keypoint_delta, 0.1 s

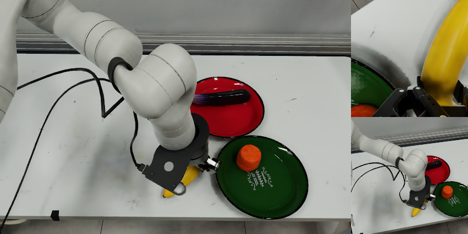R 54 632 344, 14 97 22, -86 1 51, 45. Camera 657, 0 78 62, 100 0 0

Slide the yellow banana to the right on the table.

R500501500519500489481500511
